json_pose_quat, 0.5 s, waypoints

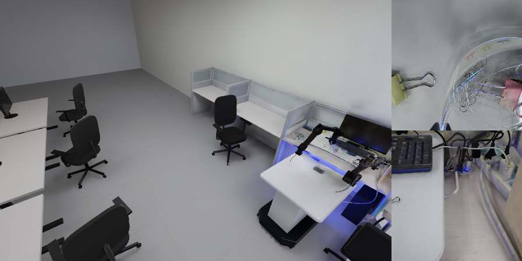R 239 -312 191, 94 -4 -34, -4 -100 0, 70. L 368 118 128, 16 4 -99, 10 -99 -2, 4. Camera -2172 -513 1573, 46 71 -54, 84 -55 0
{"right": {"position": [0.239, -0.312, 0.191], "rotation": [0.010, 0.817, -0.016, 0.576], "gripper": 0.070}, "left": {"position": [0.368, 0.118, 0.128], "rotation": [0.016, -0.995, -0.049, -0.084], "gripper": 0.004}}

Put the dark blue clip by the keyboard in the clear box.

{"right": {"rotation": [0.011, 0.816, -0.017, 0.577]}, "left": {"position": [0.369, 0.119, 0.131], "rotation": [0.014, -0.994, -0.049, -0.093], "gripper": 0.021}}
